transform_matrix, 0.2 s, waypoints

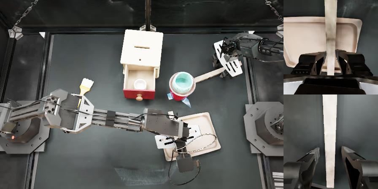R 235 -291 16, 1 0 -100, 93 38 1, 41. L -42 -112 35, 4 -13 -99, -24 96 -14, 18. Camera -202 0 959, 33 2 -94, 1 -100 -2
right matrix: -0.376 0.927 0.011 0.235 0.927 0.376 0.001 -0.291 -0.003 0.011 -1.000 0.016; gripper: 0.041
left matrix: -0.970 -0.239 0.036 -0.042 -0.242 0.961 -0.134 -0.112 -0.003 -0.139 -0.990 0.035; gripper: 0.018

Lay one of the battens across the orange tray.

right matrix: -0.382 0.924 0.007 0.234 0.924 0.382 -0.007 -0.292 -0.009 0.004 -1.000 0.014; gripper: 0.042
left matrix: -0.970 -0.241 0.038 -0.042 -0.244 0.961 -0.127 -0.112 -0.006 -0.132 -0.991 0.030; gripper: 0.000
